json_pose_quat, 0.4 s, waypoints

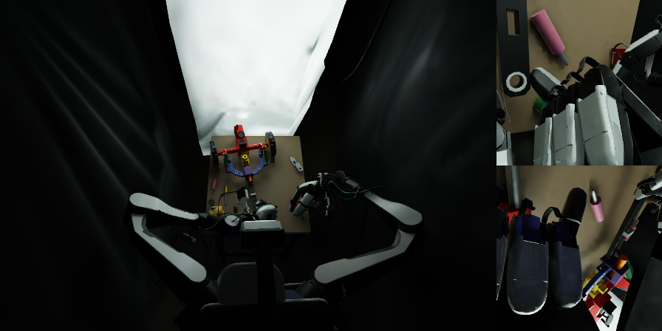R 308 -158 65, -32 94 -14, -51 -4 86, 65, tips 47 118 64, 48 28 72, 27 74 -2, 39 71 -18, 48 69 -36. L 311 -6 41, 21 9 -97, 21 -98 -5, 20, tips 33 -101 64, 36 -44 71, 25 -74 9, 40 -72 -4, 57 -69 -15. Camera -100 38 1163, 49 -1 -87, 1 -100 1
{"right": {"position": [0.308, -0.158, 0.065], "rotation": [0.062, -0.310, 0.690, 0.651], "gripper": 0.065, "thumb": [0.047, 0.118, 0.064], "index": [0.048, 0.028, 0.072], "middle": [0.027, 0.074, -0.002], "ring": [0.039, 0.071, -0.018], "little": [0.048, 0.069, -0.036]}, "left": {"position": [0.311, -0.006, 0.041], "rotation": [0.035, -0.988, -0.102, -0.111], "gripper": 0.020, "thumb": [0.033, -0.101, 0.064], "index": [0.036, -0.044, 0.071], "middle": [0.025, -0.074, 0.009], "ring": [0.040, -0.072, -0.004], "little": [0.057, -0.069, -0.015]}}

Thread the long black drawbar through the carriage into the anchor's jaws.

{"right": {"position": [0.307, -0.158, 0.065], "rotation": [0.062, -0.310, 0.691, 0.650], "gripper": 0.070, "thumb": [0.047, 0.117, 0.064], "index": [0.049, 0.030, 0.071]}, "left": {"position": [0.343, 0.002, 0.041], "rotation": [0.038, -0.987, -0.106, -0.111], "gripper": 0.000}}
